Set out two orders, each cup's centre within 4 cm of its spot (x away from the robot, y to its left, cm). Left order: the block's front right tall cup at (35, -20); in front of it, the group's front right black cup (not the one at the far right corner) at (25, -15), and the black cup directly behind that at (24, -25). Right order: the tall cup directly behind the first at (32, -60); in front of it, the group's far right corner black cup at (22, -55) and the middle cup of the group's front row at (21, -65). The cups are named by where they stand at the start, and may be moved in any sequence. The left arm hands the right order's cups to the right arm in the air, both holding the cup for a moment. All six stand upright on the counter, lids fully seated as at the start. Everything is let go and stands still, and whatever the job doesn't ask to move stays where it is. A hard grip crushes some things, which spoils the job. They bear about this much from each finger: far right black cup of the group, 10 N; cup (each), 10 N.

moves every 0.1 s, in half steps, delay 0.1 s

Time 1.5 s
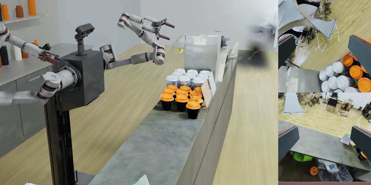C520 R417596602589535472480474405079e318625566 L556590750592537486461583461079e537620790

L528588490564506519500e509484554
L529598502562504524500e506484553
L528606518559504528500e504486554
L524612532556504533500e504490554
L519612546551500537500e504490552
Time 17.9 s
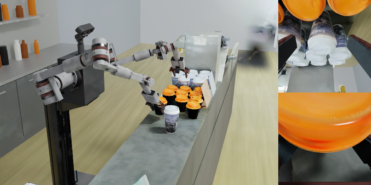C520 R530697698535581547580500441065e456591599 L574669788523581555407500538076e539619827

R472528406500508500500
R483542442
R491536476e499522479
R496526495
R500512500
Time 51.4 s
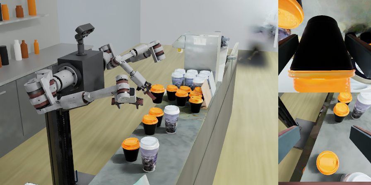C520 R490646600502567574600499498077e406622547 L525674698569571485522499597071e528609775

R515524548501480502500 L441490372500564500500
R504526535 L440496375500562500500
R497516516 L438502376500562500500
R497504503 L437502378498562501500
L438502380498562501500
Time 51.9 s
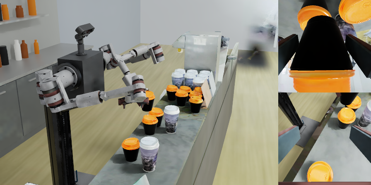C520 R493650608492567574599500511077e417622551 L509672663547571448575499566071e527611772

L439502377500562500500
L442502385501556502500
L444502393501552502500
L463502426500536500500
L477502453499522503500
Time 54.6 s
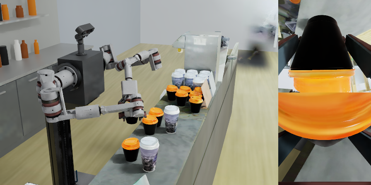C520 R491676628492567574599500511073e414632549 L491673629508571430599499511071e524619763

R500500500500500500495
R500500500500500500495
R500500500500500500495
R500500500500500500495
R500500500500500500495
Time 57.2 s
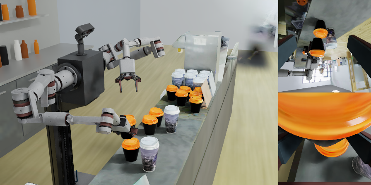C520 R484676579526567570594500466066e383630544 L487648653508571430599499510077e529604780

R461516374500552500500e389484510 L501496502
R476548415500536500500
R490578455500520500500
R498590488501508502500
R503588503
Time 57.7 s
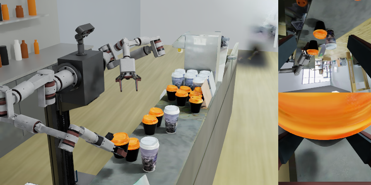C520 R480687560544567560581499441066e364629545 L487648653508571430599499510077e529603781

R505580507
R504570505
R503548503
R499530503
R498512501
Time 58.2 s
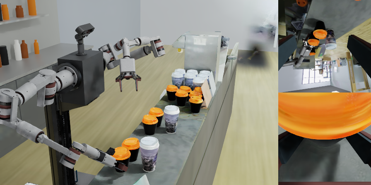C520 R481704561544567560581500441066e366631544 L487648653508571430599499510077e529603781

hold
hold
hold
R500500500500500500514
R500500500500500500513
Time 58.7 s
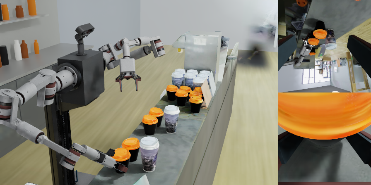C520 R481705561544567560581500441067e366632544 L487648653508571430599499510077e529603781

R500500500500500500510
hold
R495490491
R488482483
R482470473
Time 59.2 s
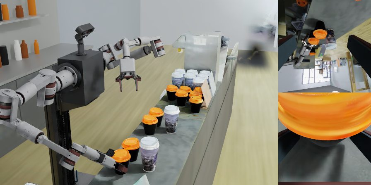C520 R480705561544567561581501441077e366631544 L487648653508571430599499510077e529603781

R476462464
R466442446
R455428433
R455424429
R457426433
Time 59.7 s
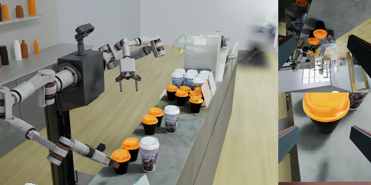C520 R471691548543567561581501441077e363630545 L487648653508571430599499510077e529603781

R470446453
R484468472
R493486488
R500496494
hold
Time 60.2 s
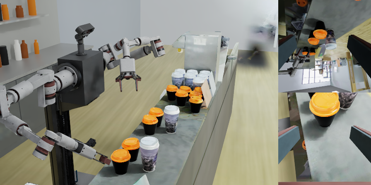C520 R464681539544567560580501440077e362628545 L487648653508571430599499510077e529603781

hold
hold
hold
hold
hold
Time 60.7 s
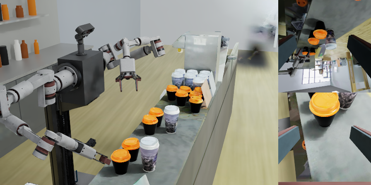C520 R464681539544567560580501440077e362628545 L487648653508571430599499510077e529603781

hold
hold
hold
hold
hold
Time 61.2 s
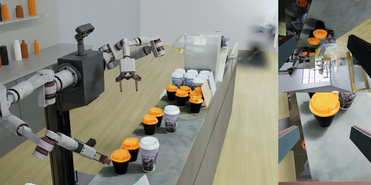C520 R464681539544567560580500441077e362628545 L487648653508571430599499510077e529603781

hold
hold
hold
hold
hold
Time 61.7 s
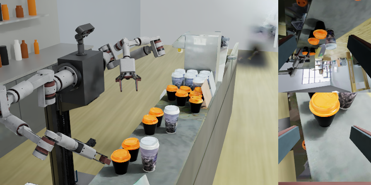C520 R464681539544567560580500440077e362628545 L487648653508571430599499510077e529603781

done
